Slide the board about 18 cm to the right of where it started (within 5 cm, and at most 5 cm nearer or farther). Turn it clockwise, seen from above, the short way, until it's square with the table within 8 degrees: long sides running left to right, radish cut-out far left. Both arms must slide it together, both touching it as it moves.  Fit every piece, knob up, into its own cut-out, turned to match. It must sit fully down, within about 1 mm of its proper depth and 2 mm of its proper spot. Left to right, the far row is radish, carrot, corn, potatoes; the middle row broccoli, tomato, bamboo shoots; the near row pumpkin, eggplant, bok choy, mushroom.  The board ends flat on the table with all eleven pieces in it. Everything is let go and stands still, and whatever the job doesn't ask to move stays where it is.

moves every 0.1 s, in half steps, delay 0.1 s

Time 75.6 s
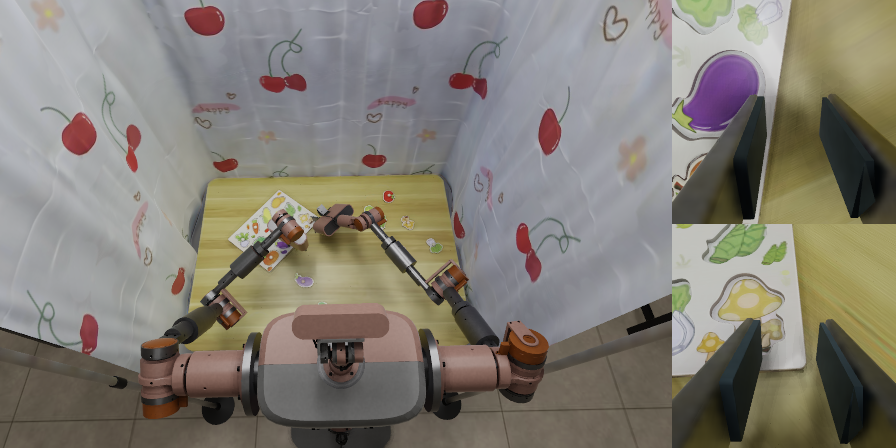C561 R478836445447568550568500573027e575785348 L458836412503599511586503449026e403788345

L488516514485520506500e478446548
L484510512490512503500e483458535
L489504508494506502500e490476520
L494500505e498490507
hold
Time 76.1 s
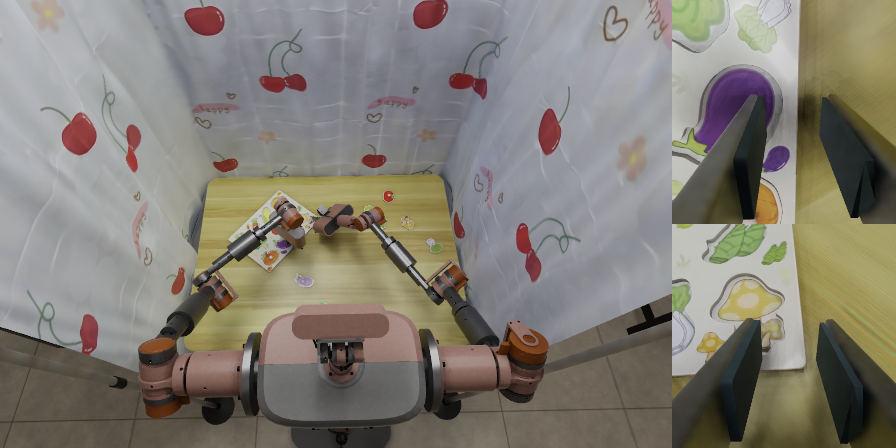C561 R478836445447568550568500573027e575785348 L455839414500600500578500437026e399778355

hold
hold
hold
R500504500500502500479 L500502500
R498508501498502501479 L500506500
R497510502 L500508500
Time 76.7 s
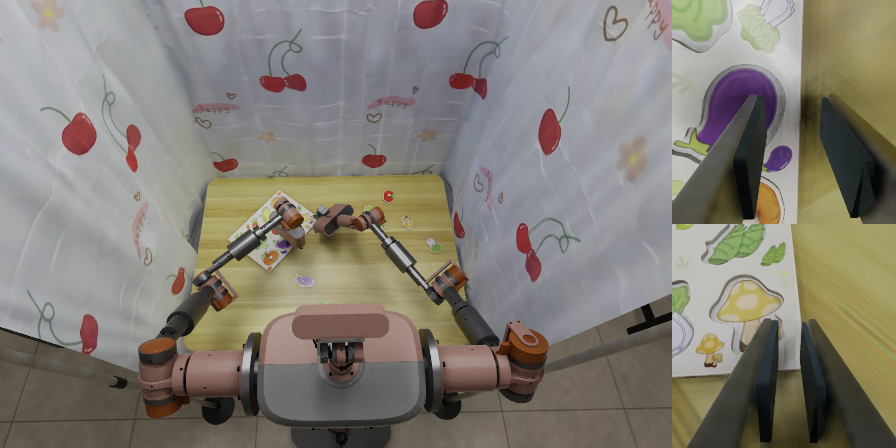C561 R478836445447568550568500573007e575785348 L455839414500600500578500437026e399777355

R500508503 L500508500
R498504501 L500508500
R498506501 L500508500
R497506502501502502500 L501508502
R498506504 L500508500
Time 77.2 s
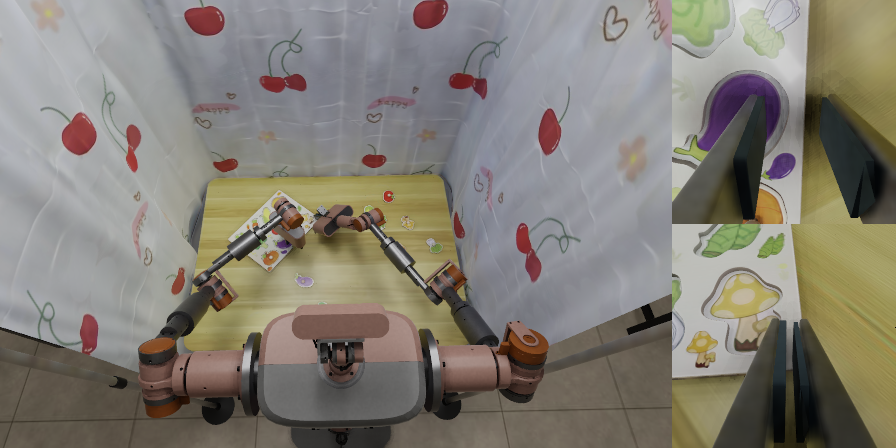C561 R477838446447568550569500573003e574785348 L455840415500600501578500437026e399777355

R497506502e504494509 L500508500
R497508502e505492511 L500508500
R497508502 L500508500
R498506504 L502508499
R500508503 L500508500
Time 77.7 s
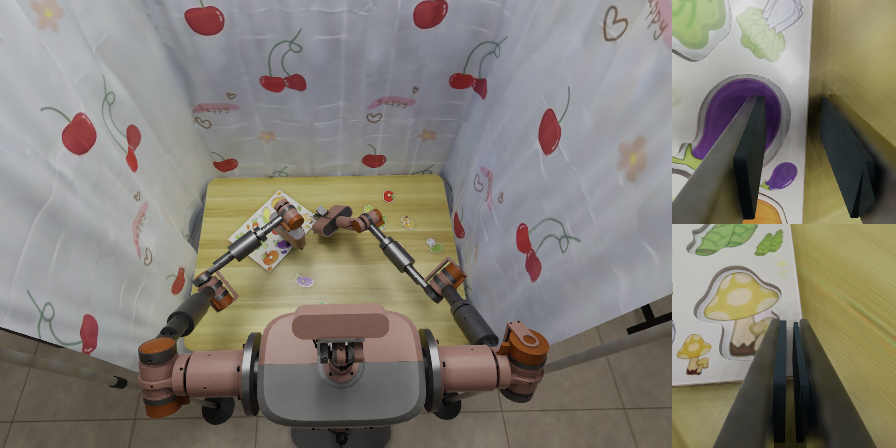C561 R477840446447568550569501572003e574784349 L455842415500600501578500437026e400778355

R497508502 L500508500
R498506501501502502500 L500508500
L501504502
hold
L500502500
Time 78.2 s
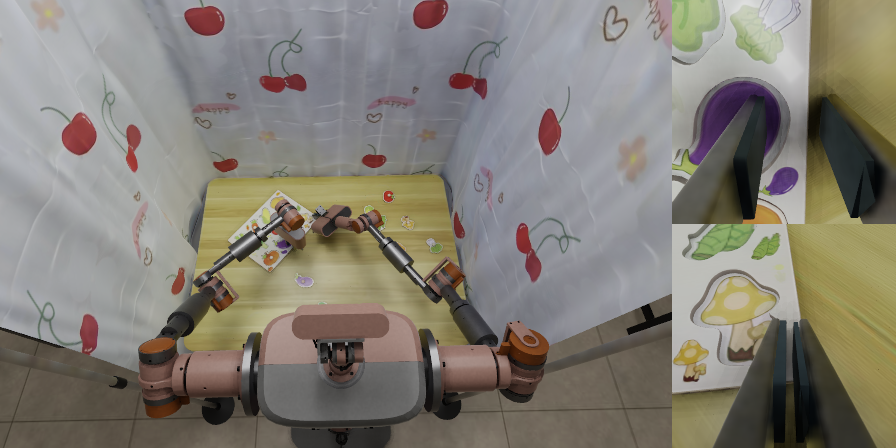C561 R476840447446567552569500572003e573784349 L455843415500600501578500437026e400778355

hold
R500502500
hold
L502502499499500498479
L502500499499500498479
L502502499500500500494
L502502499500504500495
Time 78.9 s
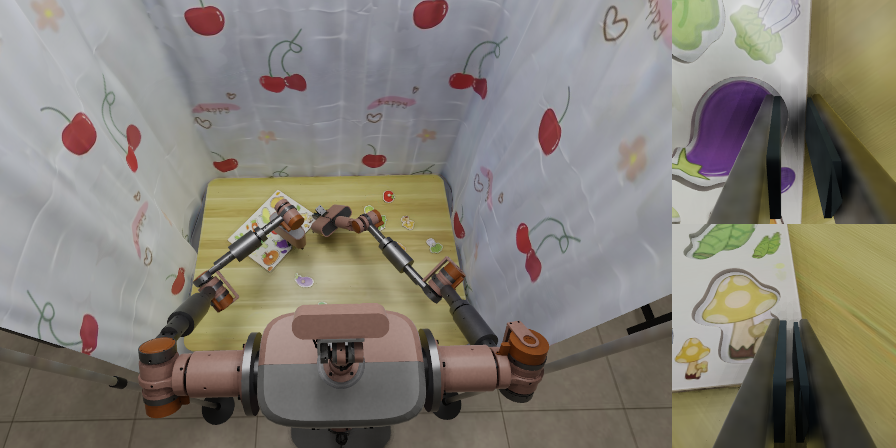C561 R476840447446567552570501572003e573784349 L455843416500600501579500439011e400778355

L500500500500504500495
hold
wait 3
L500500500500500500490
hold
hold
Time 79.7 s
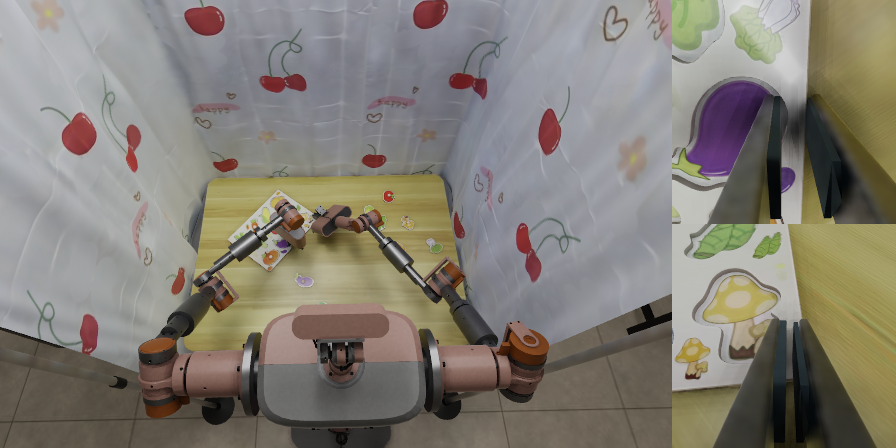C561 R476840447446567552570501572003e573783350 L455843416500600501579501438011e400778355

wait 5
R505500496498498497500 L503496498500504500490
R508500491495494494500 L506492495
R510502490494494495500 L508492494500506500490
R511502492494496495500 L508496494
R513500491494496492500 L506496495500506500490
R513500491494494492500 L508496494500508500490
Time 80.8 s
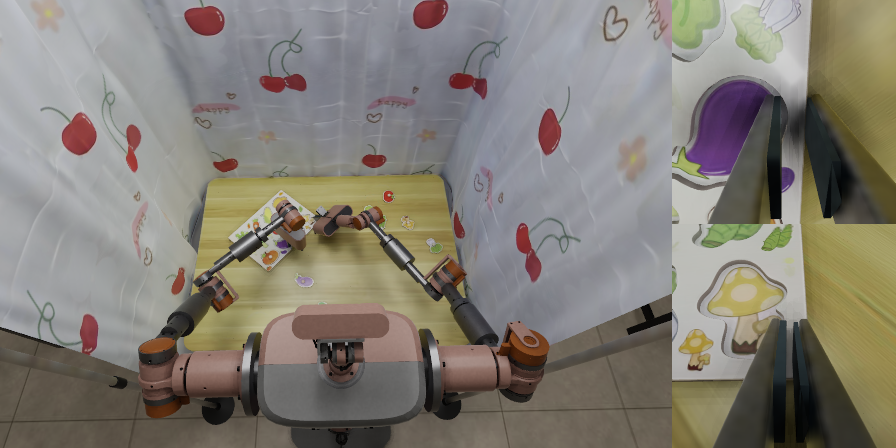C561 R477840445447572546567501575003e574782351 L455843414499600500576501435011e400778355

R516500488493494490500 L510498493500508500490
R519500486490494490500 L513498491499510498490
R521500485491494487500 L514498492499510498490
R521500485491494487500 L514498492500510500490
R521500485491494487500 L514498492500510500490e511510492
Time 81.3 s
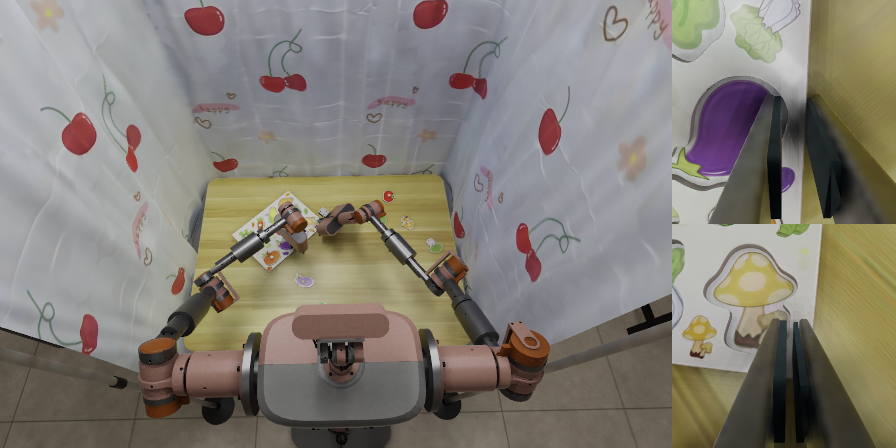C561 R482840441452580537562501578003e575779354 L458843412499600500570500429011e401778355

R520500483492496489500 L513498491500512500490e511510492
R519498481492496489500 L516498491500512497490
R520500480491496487500 L514498492502512499490
R515500489494498492500 L511500495500508500490
R515500489494498492500 L510500493500508500490
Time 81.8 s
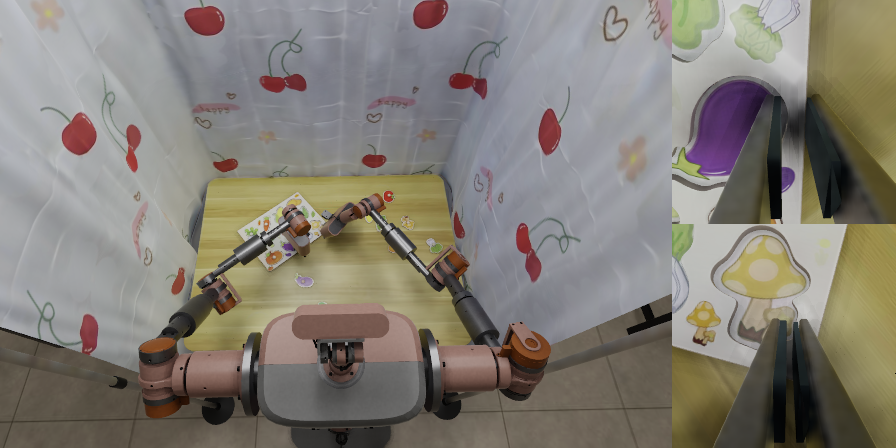C561 R487841436460587528559501581003e575776356 L461843410499600500563501422011e403779354

R519502481493498490500 L511498492500510500490
R513500488497498492500 L511498495499506498490
R513500488496498491500 L511498495499508498490e511508495
R519500481492498489500 L512498493500512500490e512508493
R512500489495498494500 L511500495500506500490
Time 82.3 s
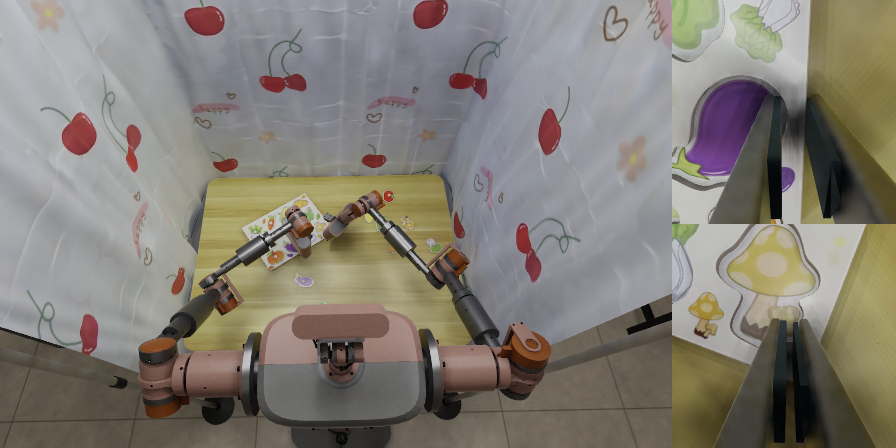C561 R491841432467592522558501582003e575775358 L463842409499600500556501417011e404780354

R512502489495498494500 L511500495500506500490
R517502483493498490500 L511498495502510499490
R513500488495500494500 L509500496502508499490
R513502488495500494500 L509500496500508500490
R516502481495498489500e492502496 L512498493499512498490
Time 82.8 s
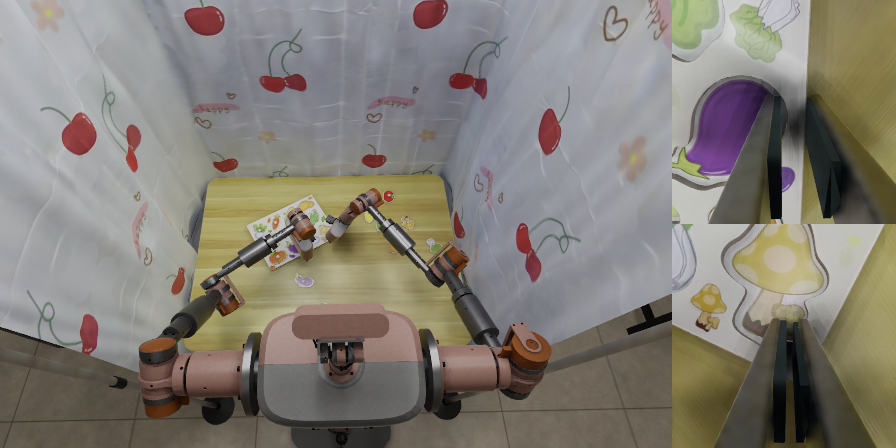C561 R495841428473595517557501582003e574773359 L465843407499600500550501413011e405780353

R511500487497498492500e491504494 L509498496499508498490
R511500487495500494500 L509498496500508500490e512508493
R517502480494500492500 L512496493500510500490e514508492
R519502479494498492500 L515496494499512498490
R516502478493500490500 L515498494499512498490
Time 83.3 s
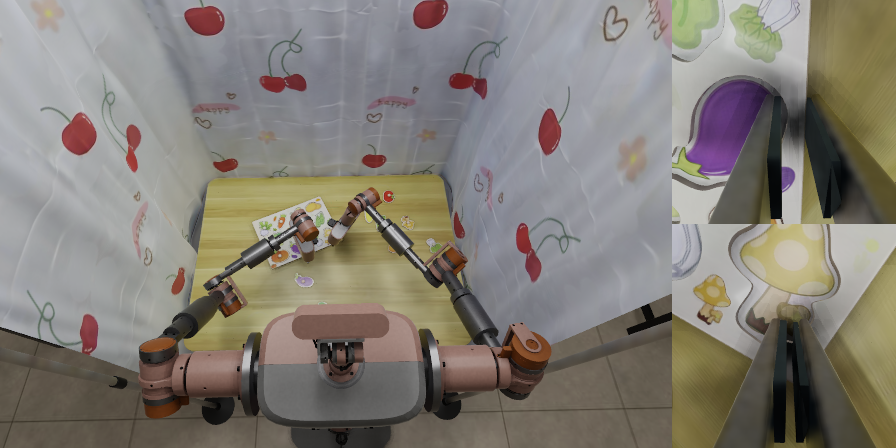C561 R499842424481597512556501583003e573773358 L468842406499600500541500409011e407781353

R517500480493500490500 L514500492500512500490
R519502479494500492500 L514498492500514500490
R517502480495500494500 L514496495502512499490
R517502480496500491500 L514498495500512500490
R516502481496500491500 L514498495499512498490e514506495
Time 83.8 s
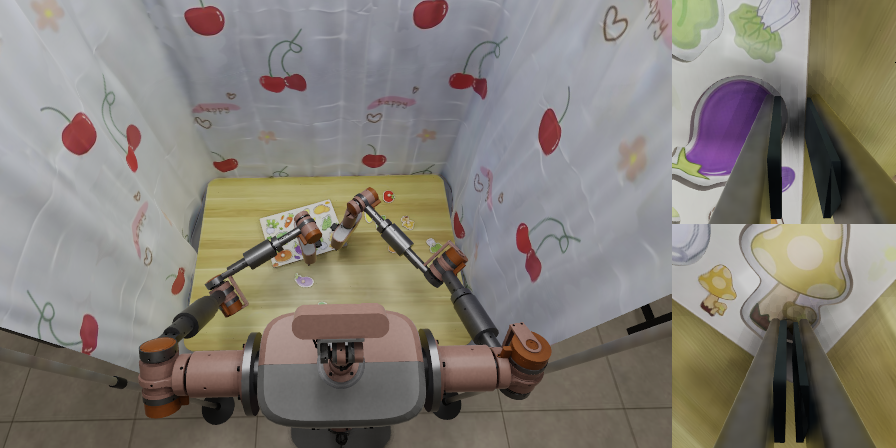C561 R503842418488599507556501583003e573773358 L471843404499600500530500405011e409781353

R514502482495500494500 L512498496499512498490e514508492
R507500490 L510500497502506499490
R507500490498500497500e491508492 L510500497502506499490
R511502487496500495500e491508492 L510500497500508500490
R506502488496500495500 L509500498500508500490
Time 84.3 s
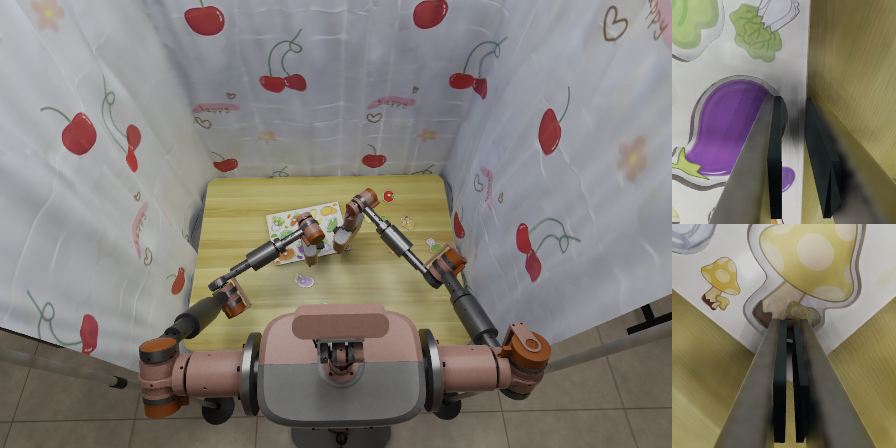C561 R506842414494600504557501582003e573774358 L473843403499600500522500402011e411781352

R507502490 L509500498499508498490
R509502488498498497500 L508498497499508498490
R507502490498500497500 L508498497
R507502490498500497500 L508498497500506500490e511506495
R507502490498500497500 L508498497500506500490e511506495
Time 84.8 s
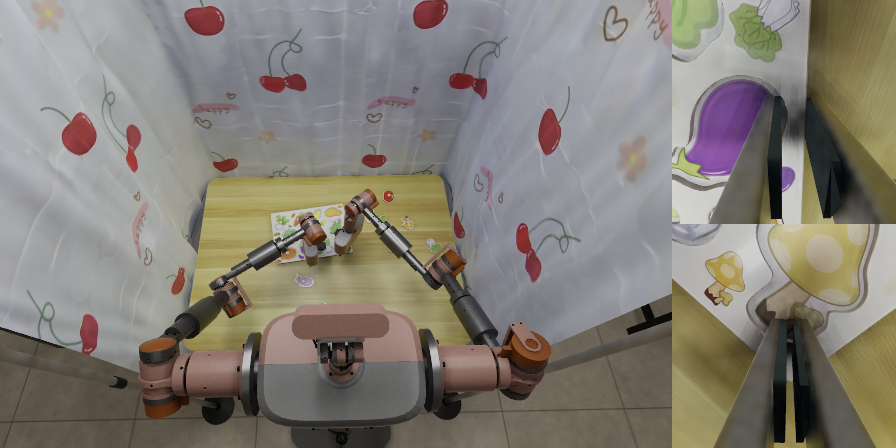C561 R508842411497600501556501583003e572775357 L474843403499600500515500401011e412781353

R507500492498500497500 L509500498499504498490
R502500496 L506502501
R502500496499500498500 L504500499500502500490
R504500495 L506500498502504499490
R505502494498500497500 L506500498502504499490
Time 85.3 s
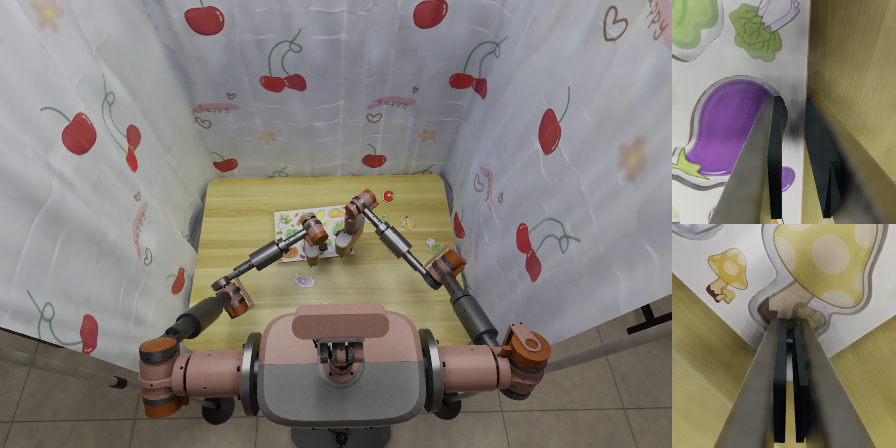C561 R510842410499600500556501583003e573775357 L476843403499600500512500401011e413781352

R504500495 L504500499500504500490
R502500496 L504500499
R502500496 L504500499
R502500496499500498500 L504502499499502498490
R502502496e492504493 L504500499
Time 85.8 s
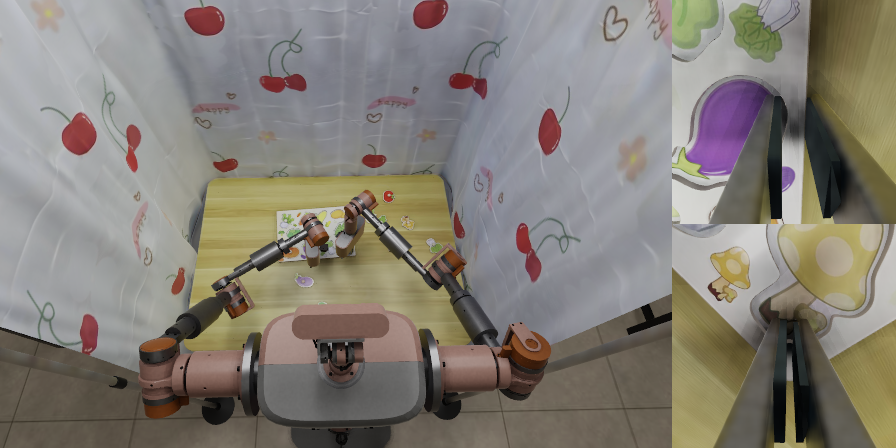C561 R511842408501600498556501583003e572775357 L476843402499600500509500400011e413781352

R503500498e492506493 L504498499500502500490e508504494
R502500496499500498500 L504498499e508506494
R502500496 L504500499500502500490
R502500496 L503500500
L503500500
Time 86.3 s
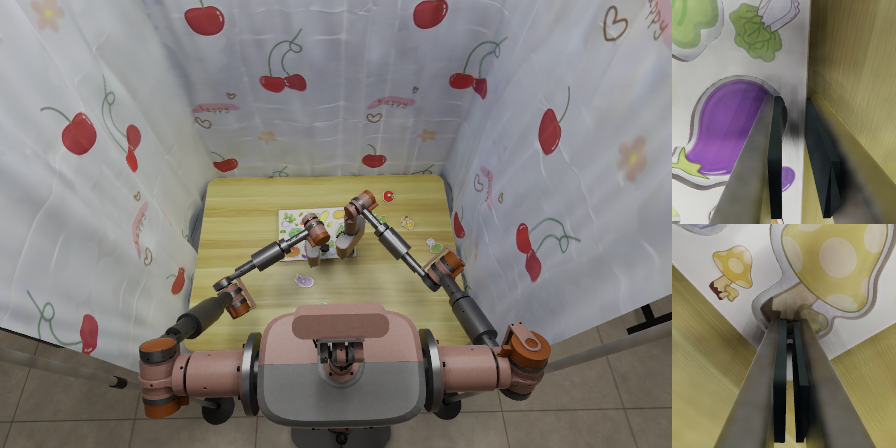C561 R512842407502600498556501583003e572776356 L477843402499600500506500400011e414781352

R502500496499500498500 L504498499500502500490
R502500496 L504498499500504500490
R502500496
L503500500500504500490
hold
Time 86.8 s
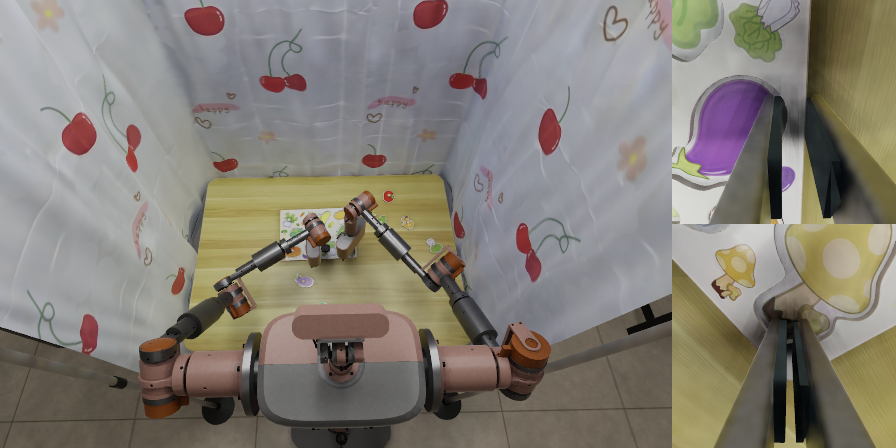C561 R512842406504600497556500583003e572776356 L478843402499600500504500400011e415781352

R500502500 L500502500
hold
L500502500
L500500500
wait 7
R500494500 L500498500500500500515
R500488500 L500496500500500500515
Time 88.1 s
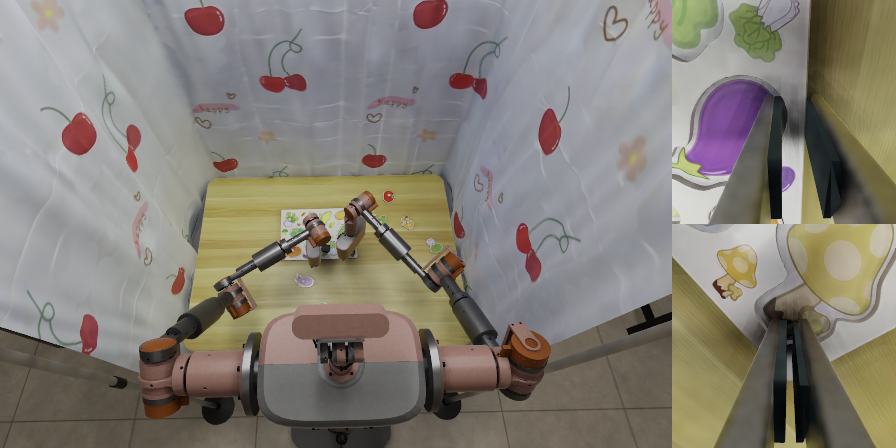C561 R512842406504600497556501583003e572776356 L478843402499600500503500400015e415781352

R500476500500500500524 L500482500500498500506
R500464503500500500524 L500468500
R498460504500500500507 L500458500
R500460503 L500452500
R498476501 L500470500
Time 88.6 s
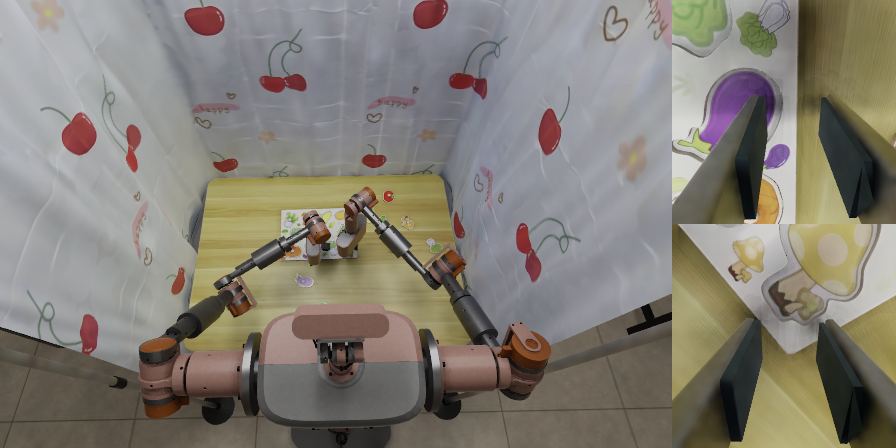C561 R513836405505600496556501583027e572775357 L478837402499600500503500400025e415780353

R497492502 L500490500
hold
hold
L500498500502496499500e499504496
L501494502505484494500e500520483
L498486504509468488500e498540464
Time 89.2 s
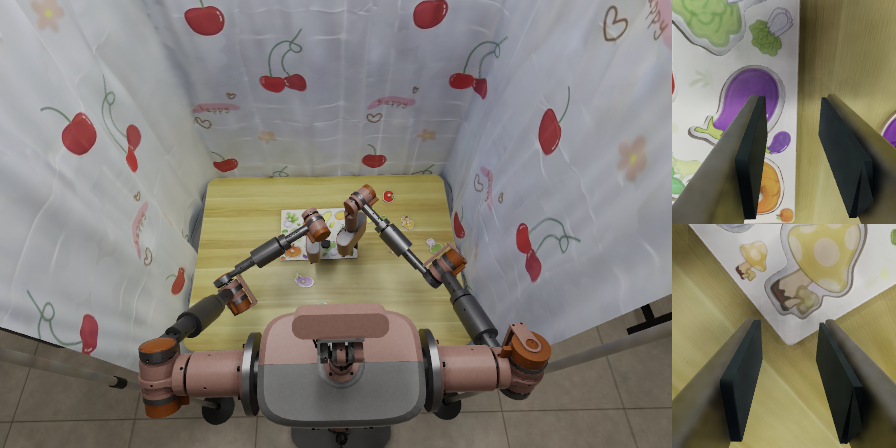C561 R513833406505600496556501583027e572774358 L479833402501600501506501400025e415780352

L486478505511452482500e499558444
L464472509515436477500e496570426
L433472510517422475500e495574412
L396476504515410477500e497572401
L362482495512404479500e499564397
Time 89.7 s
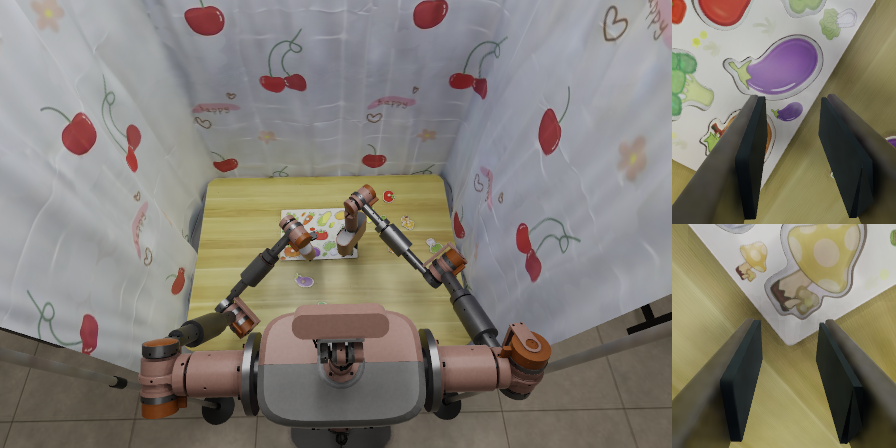C561 R513833406504600496556501583027e572774358 L468826405513597519560508420025e415795336

L340490478510402483500e499556397
L334496463508406487500e501546403
L347500454506418491500e500534416
L374502453502436493500e499522434
L422502465500462497500e500512460
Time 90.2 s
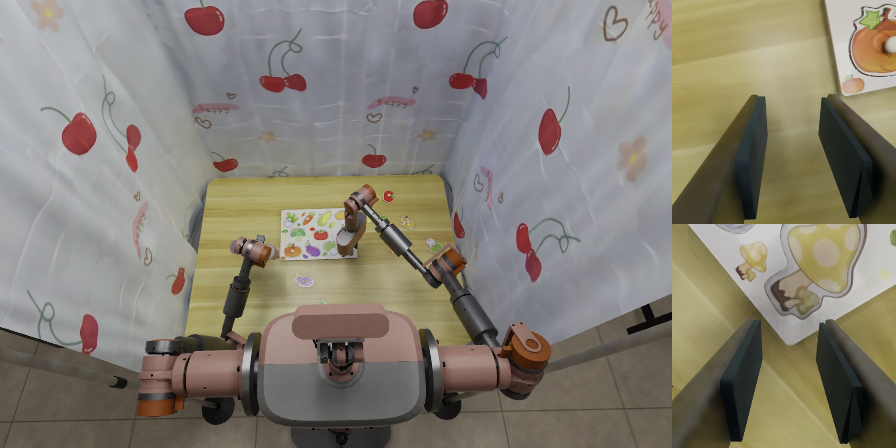C561 R513833406504600496556501583027e572774358 L429824398502594534599501490025e414807313

L469502485500484500500e500506483
L492500496
hold
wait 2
R482510493505496506500e503514490
R433530472514486519500e505544466
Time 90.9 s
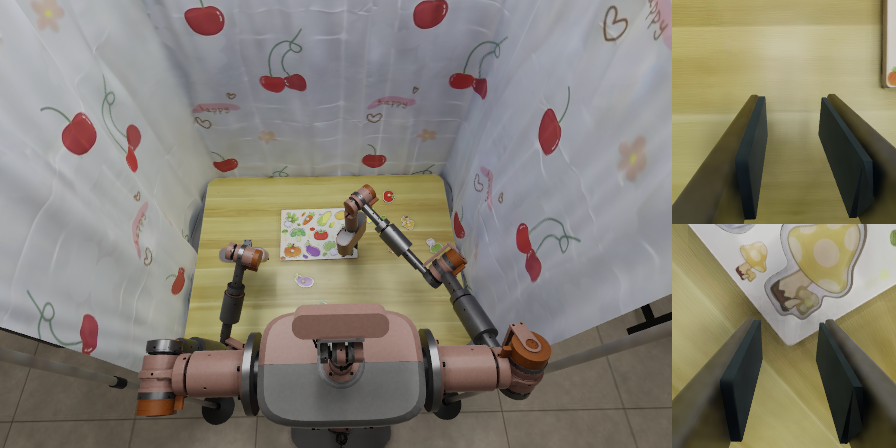C561 R512834406503600497556501583027e572775356 L422824395499594534600501502025e414809309

R375542438523476535500e505574436
R336532402527470550500e505590412
R326504377527470557500e507590401
R355478380521476552500e505572409
R409474413510484535500e502544439
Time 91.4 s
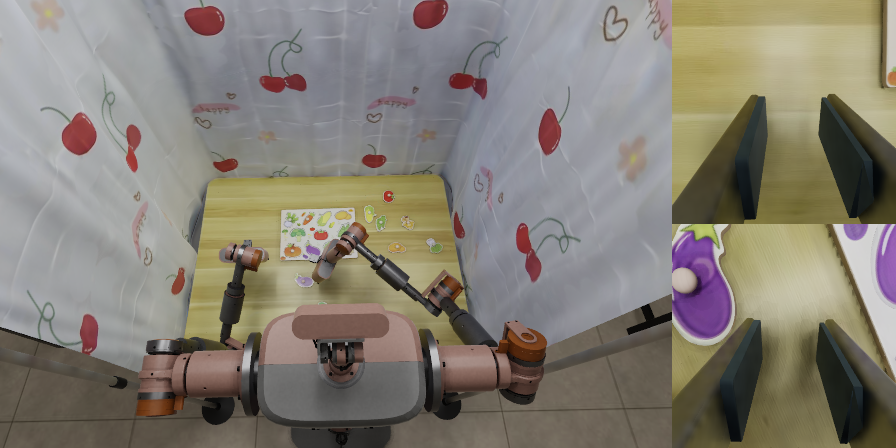C561 R476837385463592515537500593027e574792340 L422824395499594534600501502025e414809309

R466488460504494512500e500518473
R494498492
hold
hold
hold
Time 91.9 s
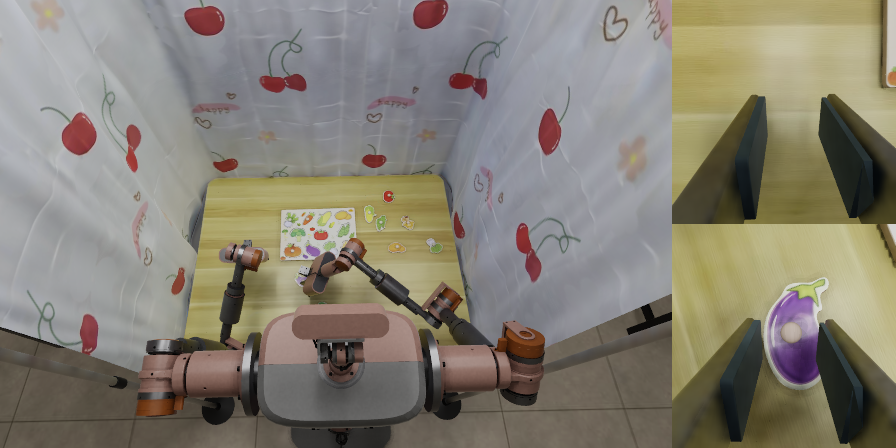C561 R468835377454587516532500595027e574797333 L422824395499594534600501502025e414809309

R492514503e497500500
R478538507e489498498
R476542508e489498498
R488522504e494498499
R497506500
hold
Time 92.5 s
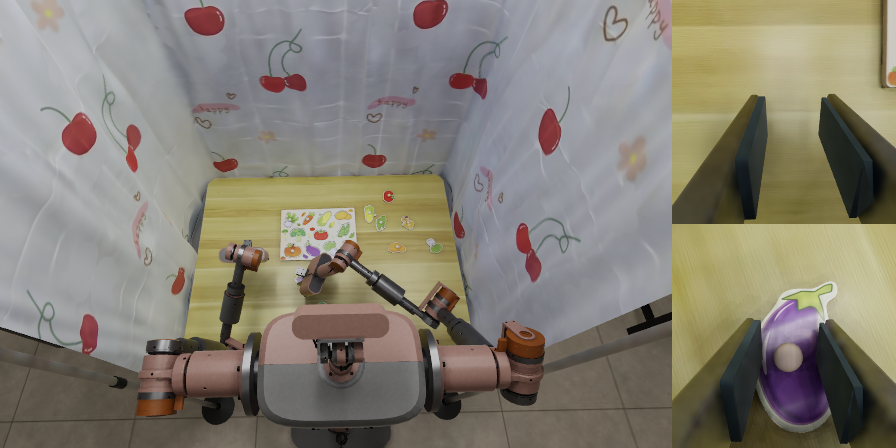C561 R465842379454587516533500594027e572796333 L422824395499594534600501502025e414809309

hold
hold
R500500500498500501483
R500500500498500501483
R501500502500500500495
hold
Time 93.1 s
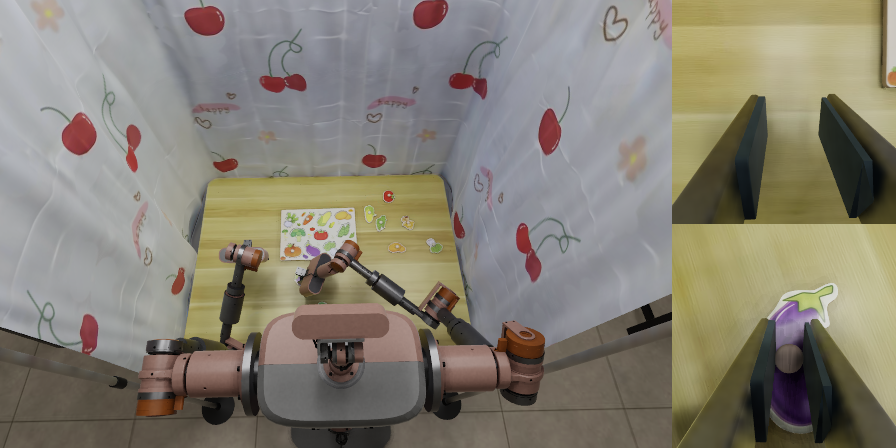C561 R465841379454587516533500595013e572796333 L422824395499594534600501502025e414809309

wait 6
R500488500e500498503
R500462500e495492511
R500456503e495490514
R500476503e498494507
R500494500
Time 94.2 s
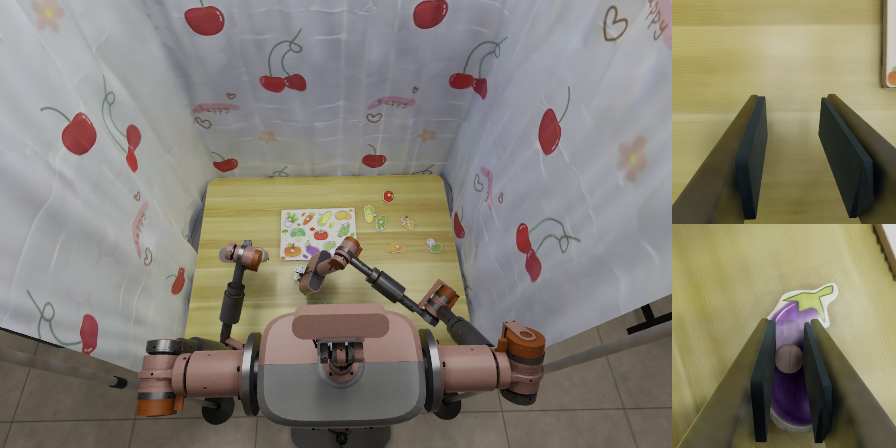C561 R465836379454587516532500595013e571795335 L422824395499594534600501502025e414809309

hold
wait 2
R503502518500506500500e500494510
R511506562499522498500e502478533
R523508612498540497500e500458557
R534504641498548497500e502446568
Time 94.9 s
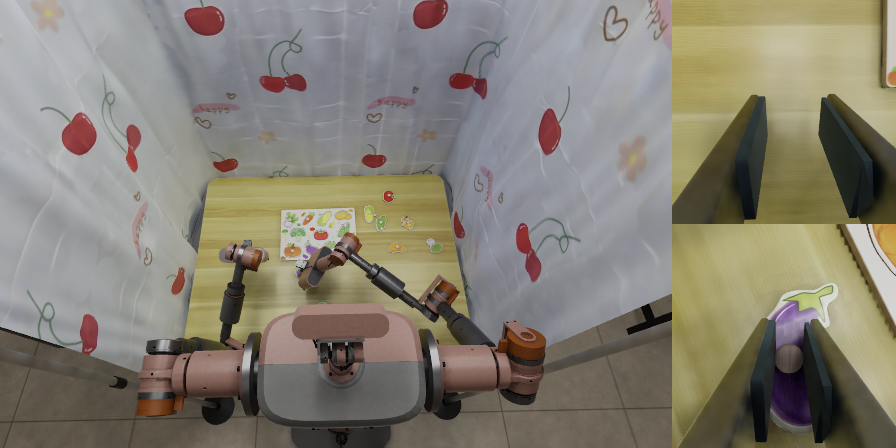C561 R466836387456588519543502590013e571792339 L422824395499594534600501502025e414809309

R536496637502544499500e503446562
R528492596503530500500e502462540
R514494542502512499500e500484517
R504498509
hold
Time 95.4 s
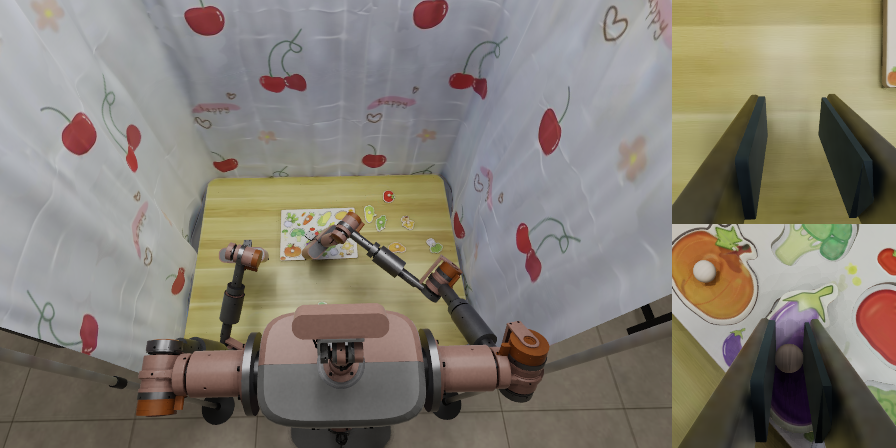C561 R473835411464588531567501575013e572783350 L422824395499594534600501502025e414809309

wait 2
R497508500e499502498
R493526498498498501500e495504494
R492530496497498502500e494506492
R496516498e496502495
hold
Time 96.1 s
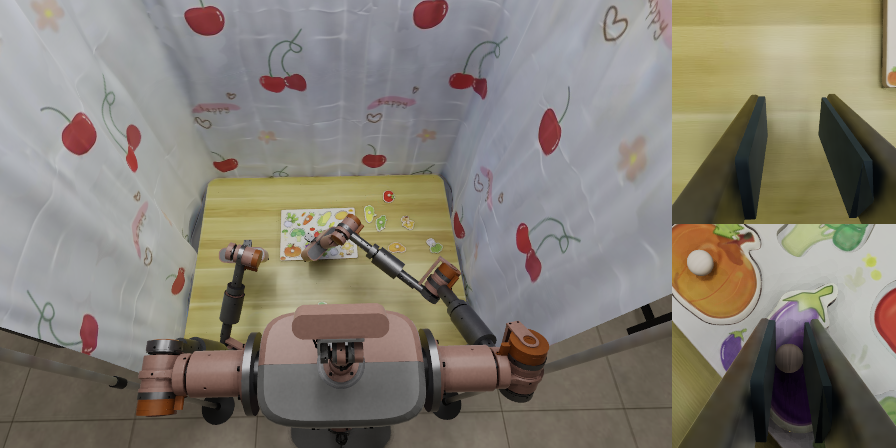C561 R472839411463588530566503575013e571783349 L422824395499594534600501502025e414809309

hold
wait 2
R501500502498498504500e508502501
R502500503494496512500e523508501
R504500505493498515500e526510498
R505500504496500508500e516506498
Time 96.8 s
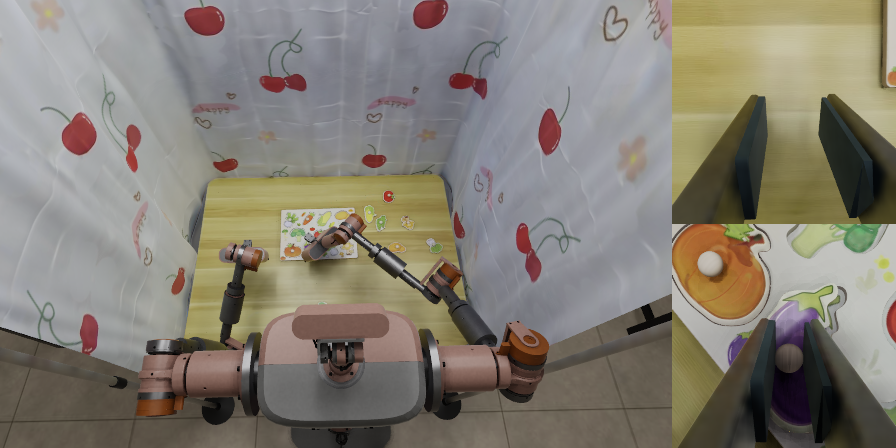C561 R471839411458587527564508576013e573784349 L422824395499594534600501502025e414809309

hold
hold
hold
hold
R500502500e502502499
R502506499e502502499
